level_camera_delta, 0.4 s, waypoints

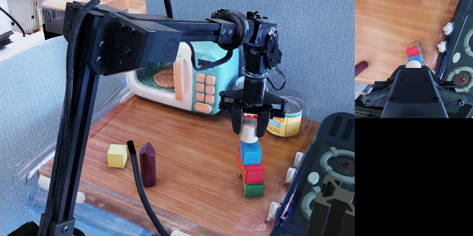R 114 415 575, 1 100 -1, 96 -1 -26, 28. Camera 541, 0 57 82, 100 0 0

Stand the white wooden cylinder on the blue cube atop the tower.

R502501499499502502472
